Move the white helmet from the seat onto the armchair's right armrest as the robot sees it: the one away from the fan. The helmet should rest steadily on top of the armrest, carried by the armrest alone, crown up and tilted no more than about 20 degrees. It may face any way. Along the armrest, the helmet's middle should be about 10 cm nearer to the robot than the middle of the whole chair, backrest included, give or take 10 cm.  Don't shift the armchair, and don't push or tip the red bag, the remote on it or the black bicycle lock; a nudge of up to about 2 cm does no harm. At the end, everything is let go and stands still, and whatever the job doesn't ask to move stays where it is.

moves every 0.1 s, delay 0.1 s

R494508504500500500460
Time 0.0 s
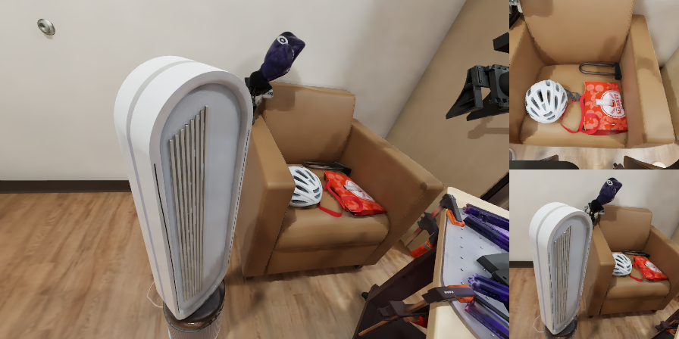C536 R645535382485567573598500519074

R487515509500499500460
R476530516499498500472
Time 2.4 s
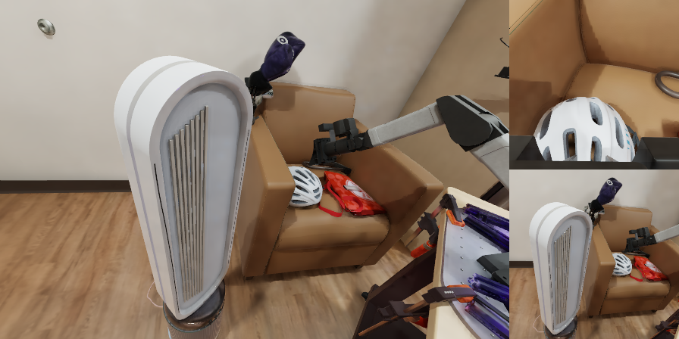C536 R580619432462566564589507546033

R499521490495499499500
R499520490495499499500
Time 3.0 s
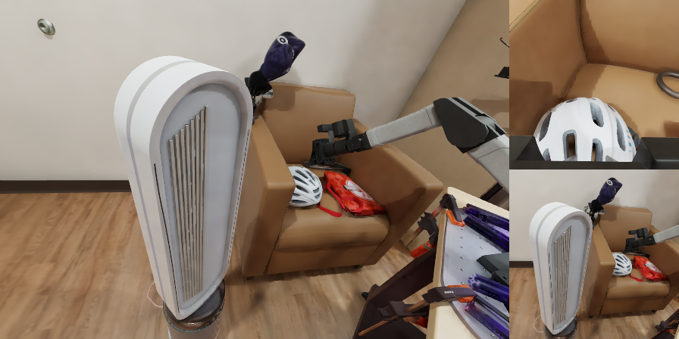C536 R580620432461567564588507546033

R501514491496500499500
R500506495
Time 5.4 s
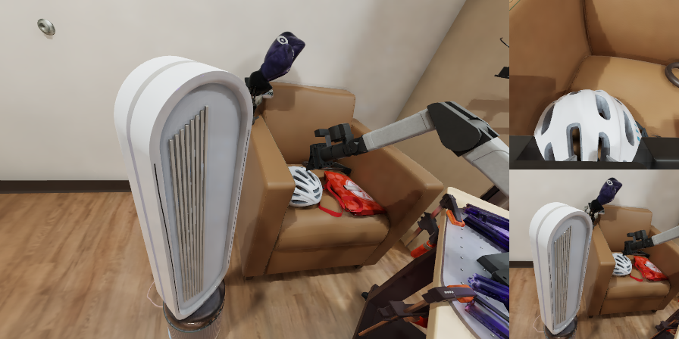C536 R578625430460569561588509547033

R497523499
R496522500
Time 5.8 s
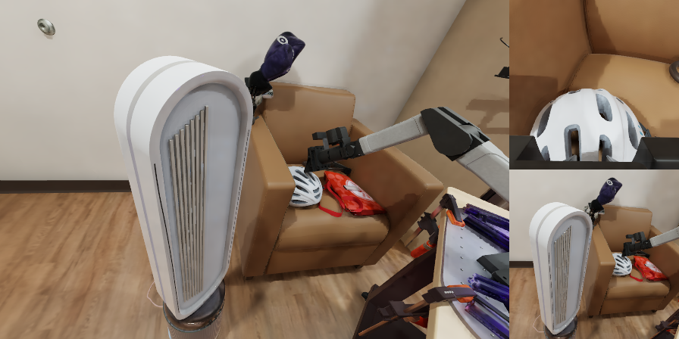C536 R577629431460569561588509547033

R497516500
R497516500
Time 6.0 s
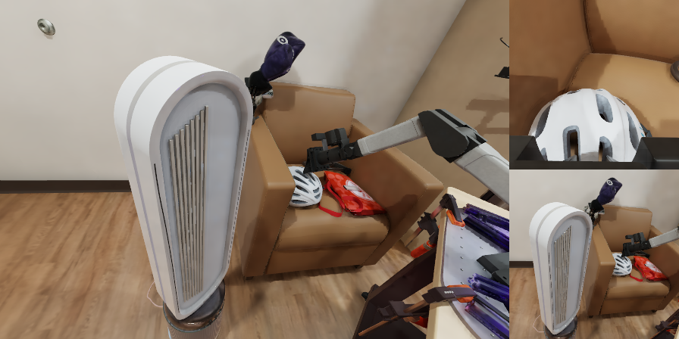C536 R577630432460569561588509547033

R498515498
R499516497
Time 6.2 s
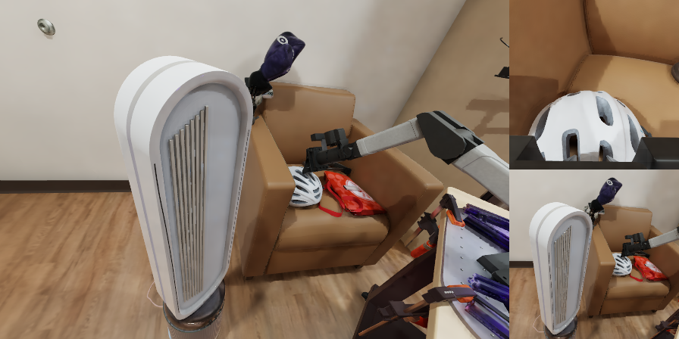C536 R576631433460568561588509547033

R499517497
R498516497
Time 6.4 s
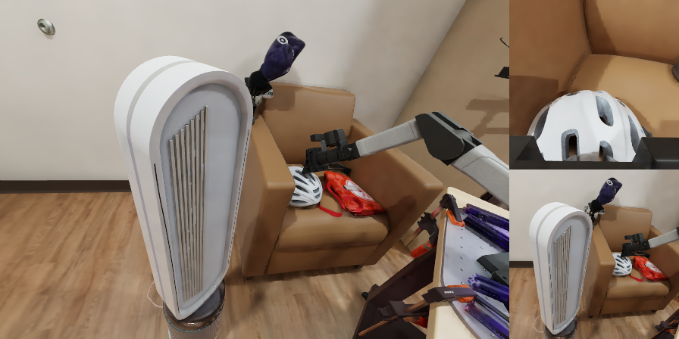C536 R576631433459568561588509547033

R500515495
R501514494
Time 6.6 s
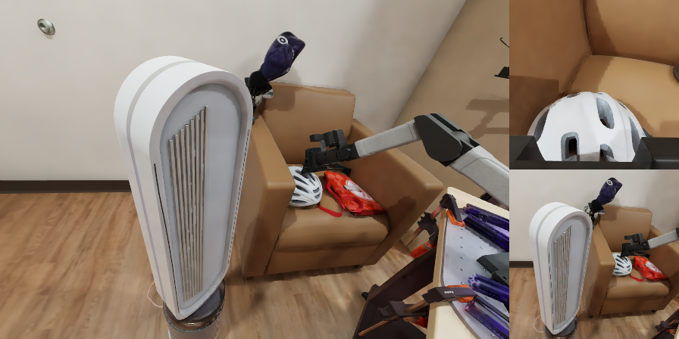C536 R576632433459567561587510548033

R501513494
R501513494
R501513494
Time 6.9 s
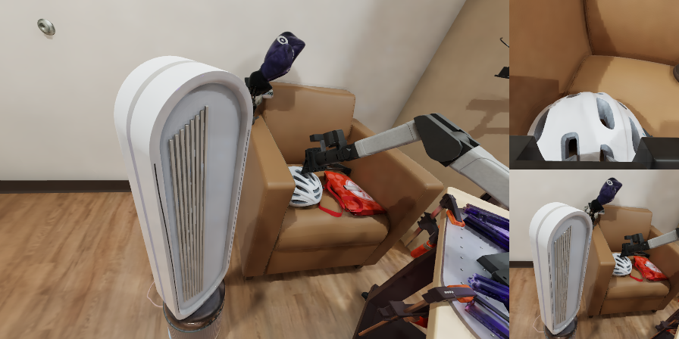C536 R576632433459567561587510548033

R502513494
R502511494
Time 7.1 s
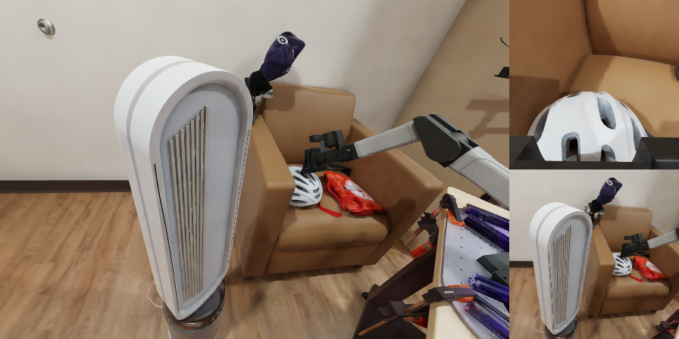C536 R575633433459568561587510548033

R503507496
R503503499
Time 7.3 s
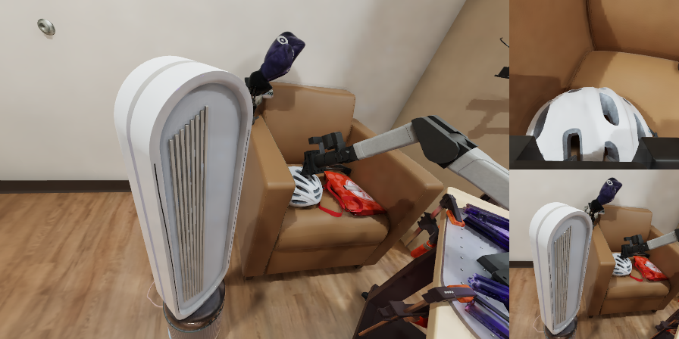C536 R575635432459569560587510548033

R502500501
R502500501
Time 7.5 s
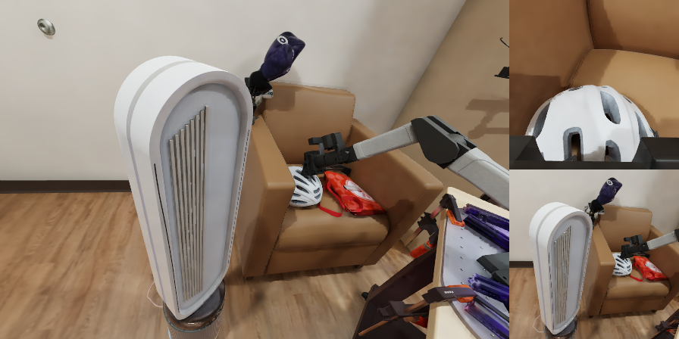C536 R575635431459569559587510548033

R502500501
R502500501
hold
R501500500501500500467
R500500500501500500467
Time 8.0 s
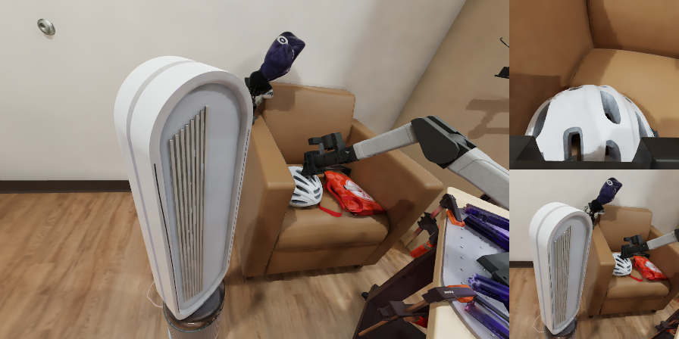C536 R575635431459569559587510548023

R500500500501500500478
R500500500501500500479
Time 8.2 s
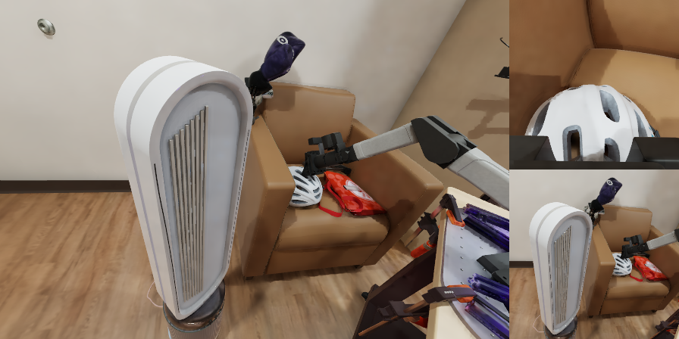C536 R575635431459569559587510548022

R501500500501500500479
R501500500
R501493500
R502486499
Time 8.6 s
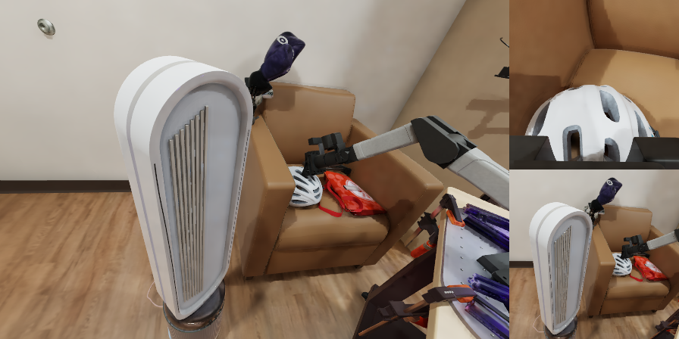C536 R575635431459569559587510548022

R503472498
R505458498
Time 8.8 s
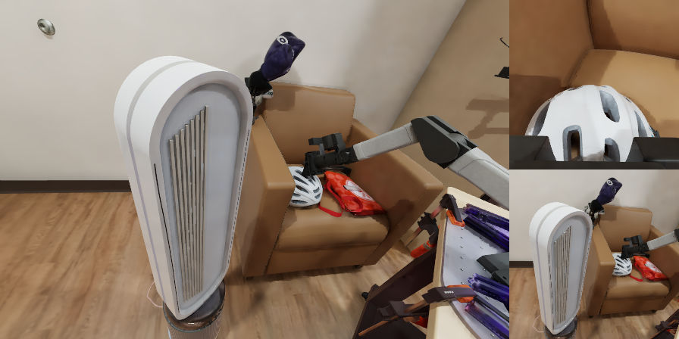C536 R576635431459569560587511548022

R507438498500501500490
R507418502
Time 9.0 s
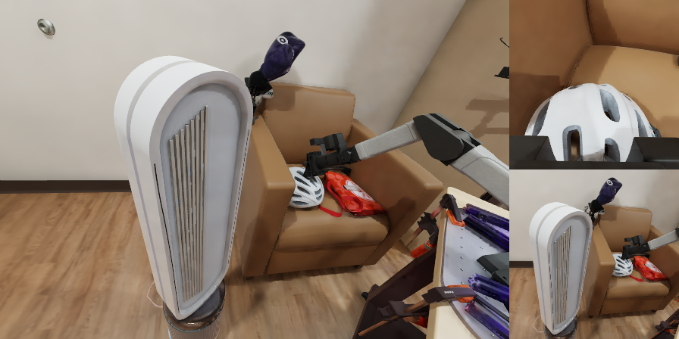C536 R578634427461572557588510547022

R511396509505503503490
R513378519509505506490
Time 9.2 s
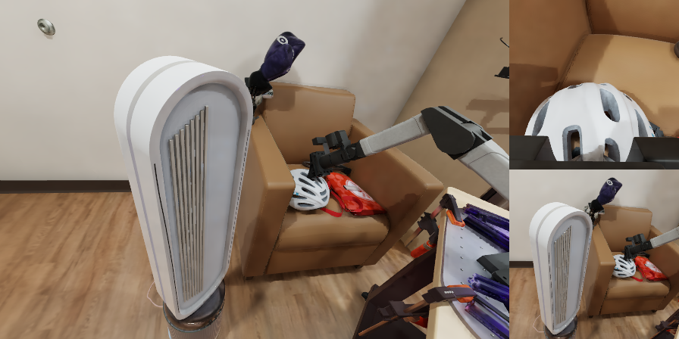C536 R581631423463576553588510546022

R521368527513507508490
R528368531514509509490
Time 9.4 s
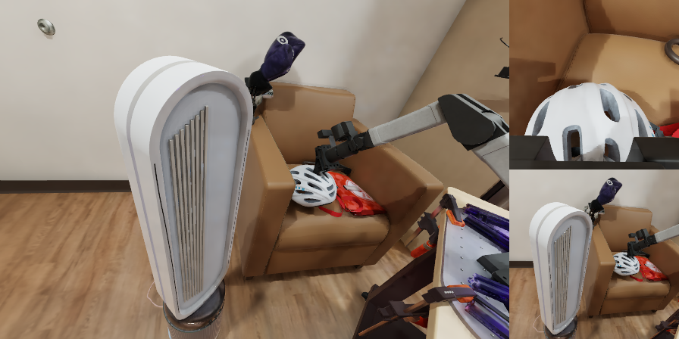C536 R584620422465577553589510545022

R539379530513510508490
R548392526511511507490
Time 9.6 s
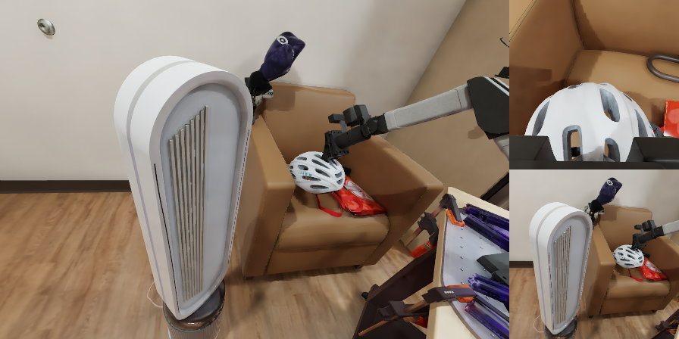C536 R589604426466574557590510541022

R557408522509511506490
R562418519508511506490
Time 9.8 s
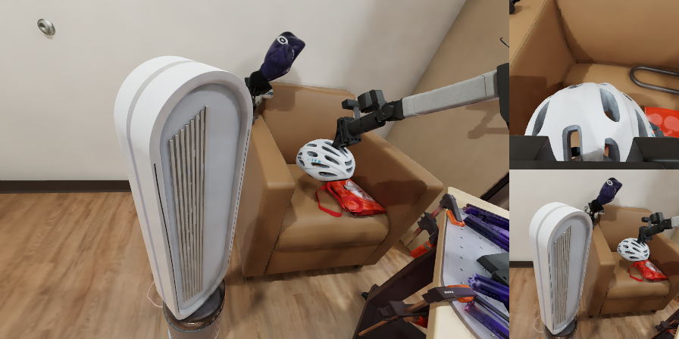C536 R597592429468572562593510536022

R567425521508511506490
R568427523509510506490
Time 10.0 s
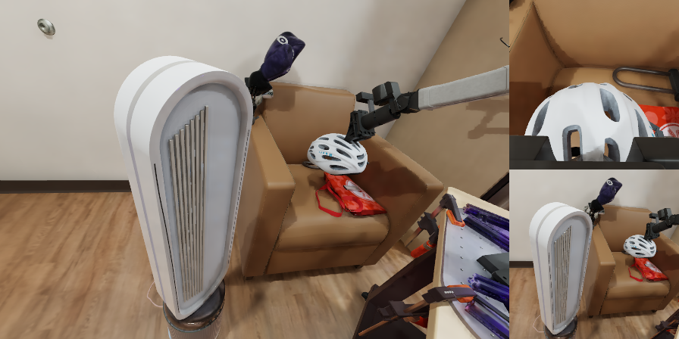C536 R612584432474573564596510527022

R568430526511509506490
R567432528512508506490
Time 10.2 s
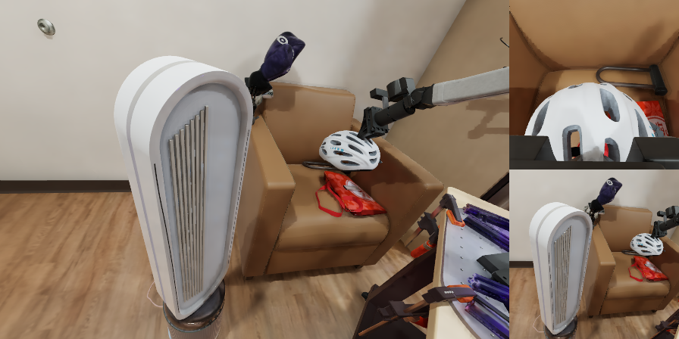C536 R625581434479573565598512519022

R566434531513506506490
R566433535515505505490
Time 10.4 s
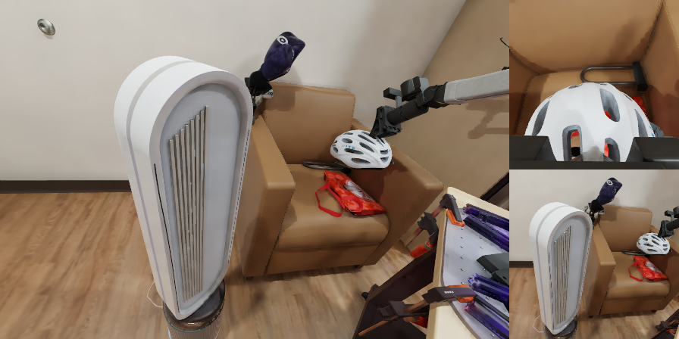C536 R634580436482574565598512513022

R567435540516505505490
R568442542516505504490
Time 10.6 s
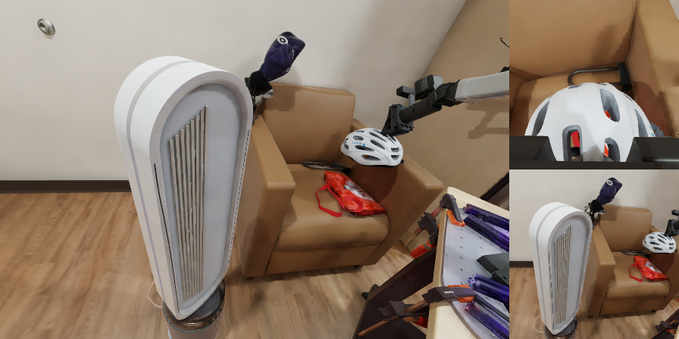C536 R647576439485573567599514508022

R568457541514504503490
R568473538511503503490
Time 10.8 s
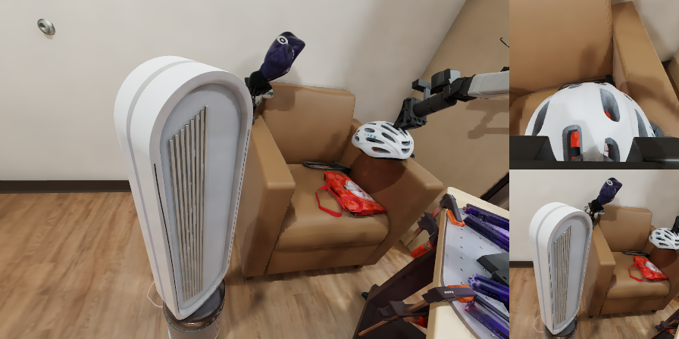C536 R659570445488569572599515503022

R562485532508501503490
R556487530507500502490
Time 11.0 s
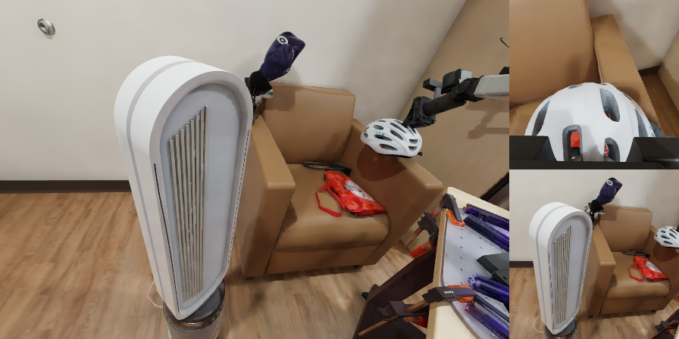C536 R672570450491567574599516498022

R544484527508499502490
R535479526510498501490
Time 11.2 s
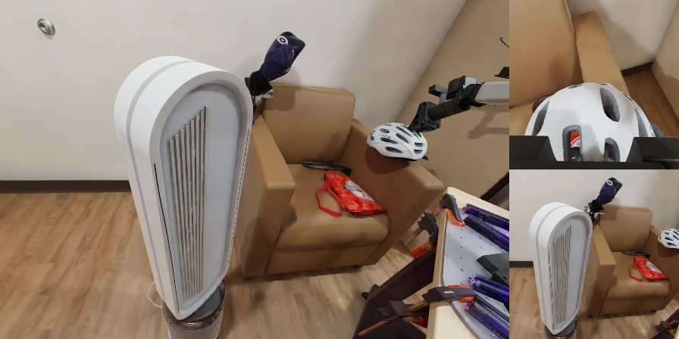C536 R682574453492568573598517495022

R526480522509497500490
R520482519508496500490
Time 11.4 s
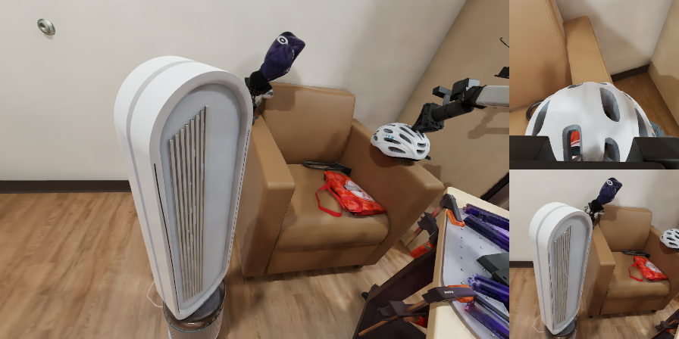C536 R690576457493567574598517494022

R512480516508496500490
R506479513508496500490
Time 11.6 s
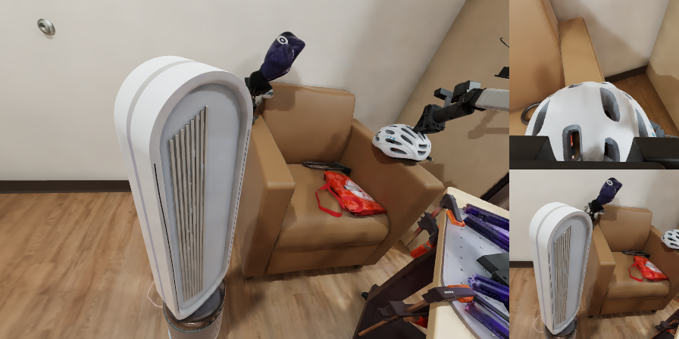C536 R692577458493567574598517494022

R501477510508496500490
R500476509508496500490
